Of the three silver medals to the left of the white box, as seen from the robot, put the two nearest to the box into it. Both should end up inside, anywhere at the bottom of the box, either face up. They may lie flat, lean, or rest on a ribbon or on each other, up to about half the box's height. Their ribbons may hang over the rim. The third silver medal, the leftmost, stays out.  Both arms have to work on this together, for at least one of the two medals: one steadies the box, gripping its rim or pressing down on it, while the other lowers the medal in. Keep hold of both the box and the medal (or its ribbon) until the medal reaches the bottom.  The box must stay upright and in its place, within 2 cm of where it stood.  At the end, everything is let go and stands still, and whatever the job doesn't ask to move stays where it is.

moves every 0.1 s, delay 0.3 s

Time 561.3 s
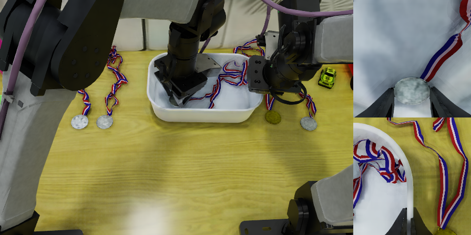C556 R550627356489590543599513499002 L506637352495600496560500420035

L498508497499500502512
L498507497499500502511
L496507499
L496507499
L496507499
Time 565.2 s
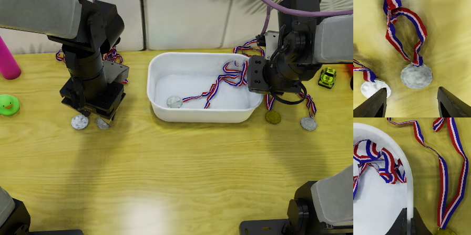C556 R550627356489590542599513499002 L465633337497600498593502464050

L500494503501497497500
L501493503501497497500
L501493503501497497500
L501493503501497497500
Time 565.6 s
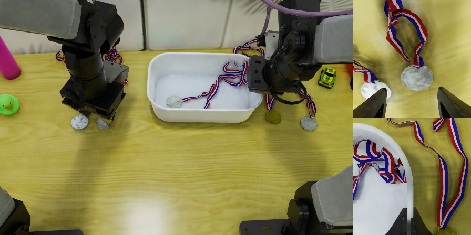C556 R550627356489590542599513499002 L465633337497600498594502465050

L501493503501497497500
L501494503501497497500
L501493503502497498500
L502494503
L502494502
L502494503
L502494502
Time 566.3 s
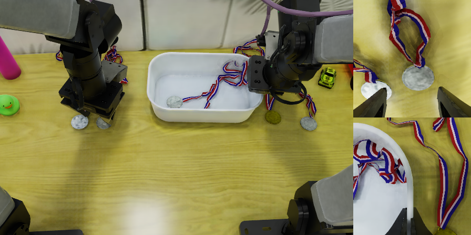C556 R550627356489590542599513499002 L464633337498600498594501467050

L502494502
L502494502
L502494503
L502494503
L502494502
L502494502
L502494502
L502494502
L502494502
L502494502
L501496502
L501498501
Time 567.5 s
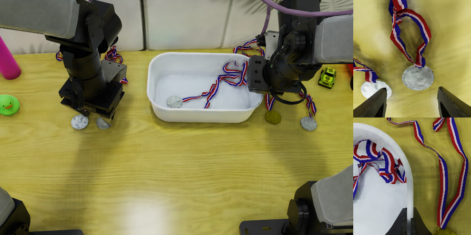C556 R550627356489590542599513499002 L465633337498600499595501468050

hold
hold
L502503500
L504507499
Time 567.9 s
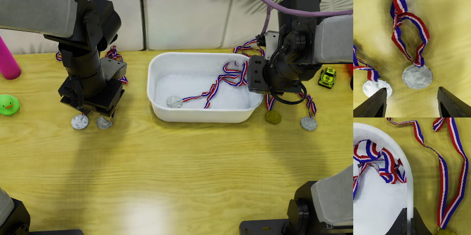C556 R550627356489590542599513499002 L465632338499600500595501468050

L504511499
L503514498
L503514497
L503515498
L502517498
L502516498
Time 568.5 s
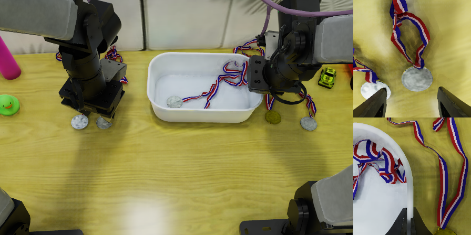C556 R550627356489590542599513499002 L465633338499600501595501469050

L501516497
L501515497
L501513497
L501511497
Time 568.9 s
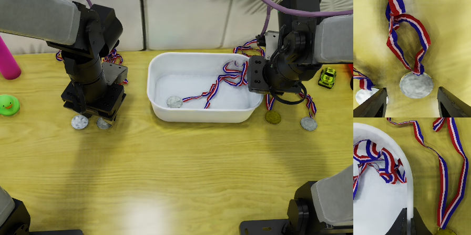C556 R550627356489590542599513499002 L465636338499600501595501469050

L502509497
L501509497
L501509496497501501500
L501509496497501501500
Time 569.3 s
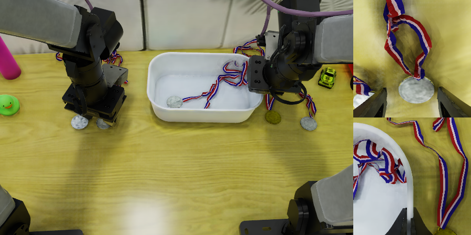C556 R550627356489590542599513499002 L465637338500600501595501469050

L501508496497501501500
L501508496
L501507497
L501507497
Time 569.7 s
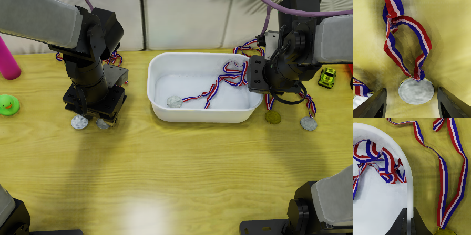C556 R550627356489590542599513499002 L465637338500600501595501469051

L501507497
L501507497
L501507497
L501507497
L501507497
L501507497
L501506498
L501506498
L502506497498501500485
L503506496498501500485
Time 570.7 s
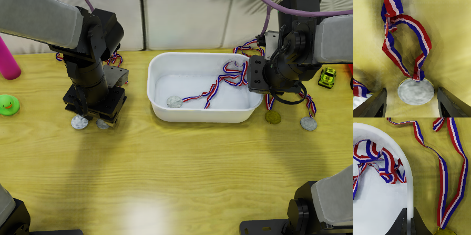C556 R550627356489590542599513499002 L465638338499600501595501469051

L502506496498501501460
L500506497498501501463
L500506497498500501465
L500506497498500501465
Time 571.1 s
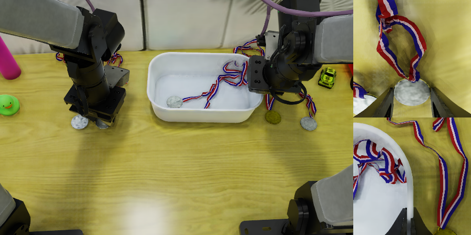C556 R550627356489590542599513499002 L466638338500600500595500468035

L500506497498500501465
L500506497
L500506497
L500506497
L500506497
L500506497
L500505497
L500505497
L500506497
L500494497502501500490
L500483497506501500490
L500462498509511499490
L500441501513521498490
L501428504514530497490
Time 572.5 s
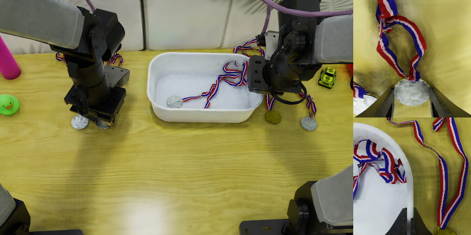C556 R550627356489590542599513499002 L466637337500600501595500468035

L502425504514537497490
L512430508509540498490
L521436509506542498490
L535451515502543499490
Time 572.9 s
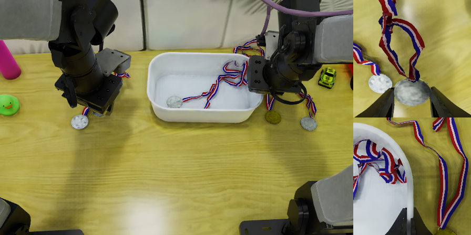C556 R550627356489590542599513499002 L468619338506599515586502449035

L545466517499544500490
L554486519497544502490
L556496521498543501490
L553510521499542501490
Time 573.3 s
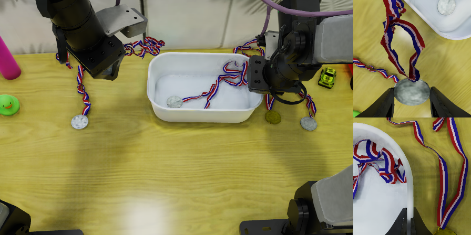C556 R550627356489590542599513499002 L477601346514597518560506420035

L550519522500542500490
L538535517499542503490
L528546513499542506490
L515551507499533510490
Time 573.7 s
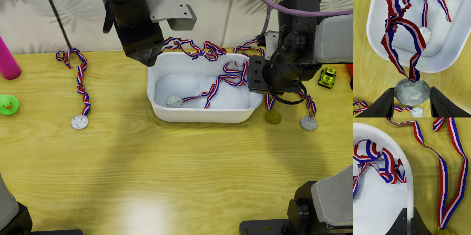C556 R550627356489590542599513499002 L495604354517598507523503403035

L508551507501523511490
L502543508504514513490
L499537509505508514490
L497530508505505513490
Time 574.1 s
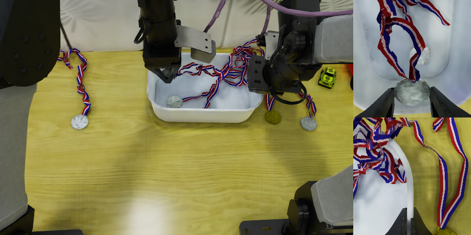C556 R550627356489590542599513499002 L502623355509600496490497401035

L495524507504503512490
L496516507503502508490
L497510507503501505490
L498506507503500502490
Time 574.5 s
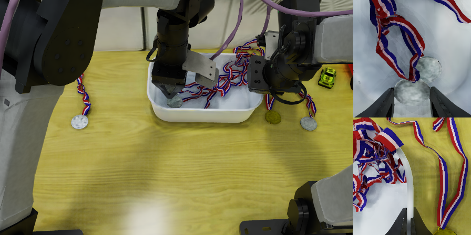C556 R550627356489590542599513499002 L502634356496600498484497401035

L499507507503500501490
L499508506
L499509505
L499509504
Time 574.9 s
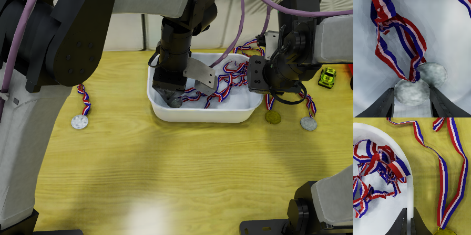C556 R550627356489590542599513499002 L502636356494600498483497401035

L499509504
L498509504
L498509504
L498509504
L498509503
L498509503
L498508503
R500500500500500500529 L498508503501500502514
R500500500500500500529 L498508503501500502512
R497499500500499502521 L497508503501500502511
R492499501500498505500 L497507500
R491499501501497506500 L496508499
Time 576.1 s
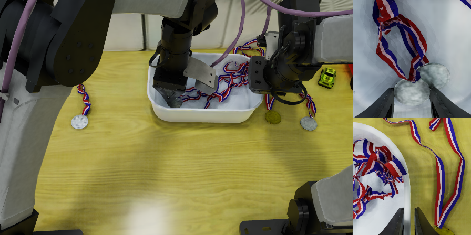C556 R552628356494590542600508497029 L502636358494600501483500401046

R490498501501497506500 L497508499
R491491498501497506500 L497498499
R491483495501497506500 L497489499
R495468491501498506509 L496471499
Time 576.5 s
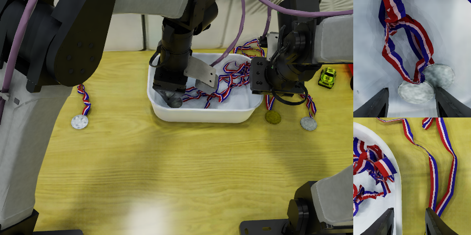C556 R552628355494591542600507497030 L502636358494600501483500401047

R497455489502498506509 L496453499
R501447489502498506522 L493439496
R502444490502497506518 L489430492
R504447490500497506527 L482426486500500501521
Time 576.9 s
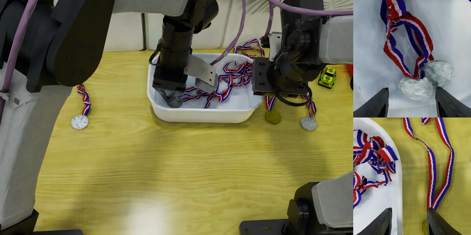C556 R553622352495591541600507497038 L502633358493600500483499401047

R504449488498496507518 L477424483500500500521
R500457490498495508526 L476436482500500501533
R496464491499495508518 L476448483499500501522
R490477493500495508510 L480465488499501501512
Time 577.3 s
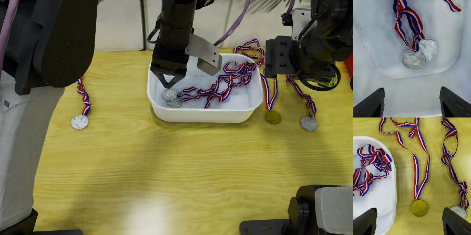C556 R559606350498590543600505495072 L501617357493600501483500401066

R488486496500495508500 L485476492
R487489500502495509500 L490481496
R487488504503496509500 L492482498
R487487506504497508500 L493482498
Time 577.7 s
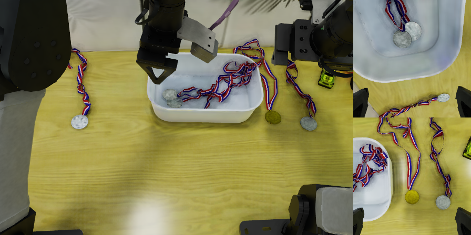C556 R562600347498592540600505496089 L497608353492600499483498401088

R487487507505497508500 L493482499
R487487508505497508500 L493482499
R488487508505497508500 L493482499
R487487508505497508500 L493482499
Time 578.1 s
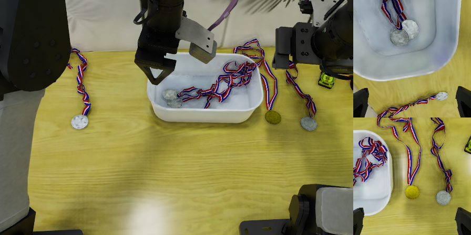C556 R562600346497592538600505496089 L497608353491600498483497401088

R487487508505497508500 L493482499
R487487508505497508500 L494483500
R487487508505497508500 L496487500
R487487508505497508500 L498494500
R488488507505497507500 L499499500
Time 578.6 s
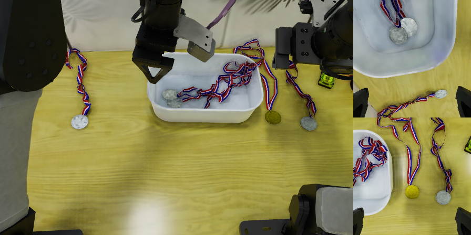C556 R562600346497592538600505496089 L495605352492600499483498402088

R490492505504498506500
R493495503502498505500
R494497503502499504500
R495497502502499503500
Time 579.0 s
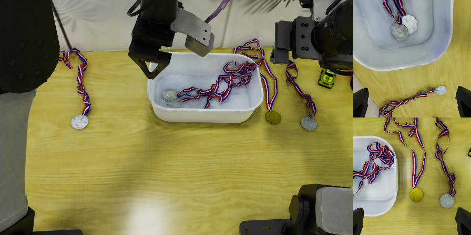C556 R560598347493591541600509498089 L495603352493600500482499402088

R496498502
R496498502
R496498502
R496498502
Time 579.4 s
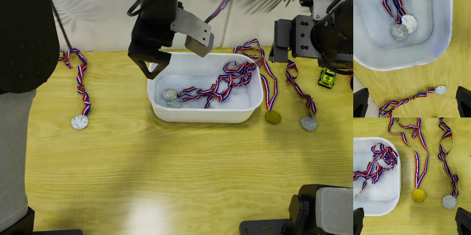C556 R559598347492591541599510498089 L495603352492600500482499402088

R496498502
R497498502
R498498502
R499499502
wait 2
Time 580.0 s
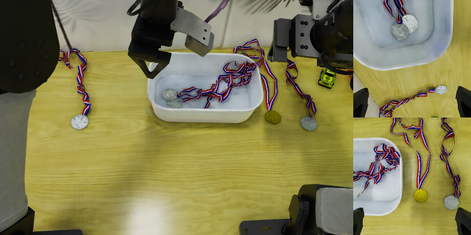C556 R558597347490590542599512499089 L495603352492600500482499402088

hold
hold
hold
hold
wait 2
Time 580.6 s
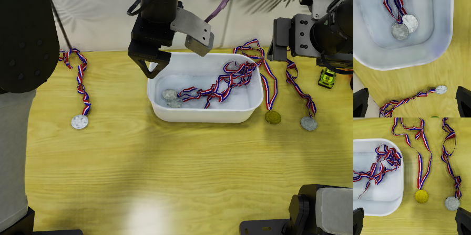C556 R558597348489590542599512499089 L495603352492600500482499402088

hold
hold
hold
hold
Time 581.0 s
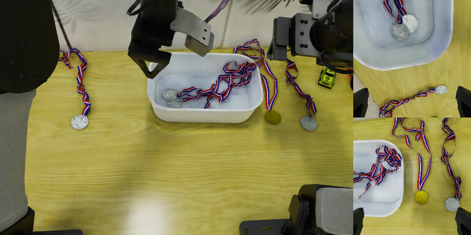C556 R558597348489590543599512499089 L495603352492600500482499402088

done
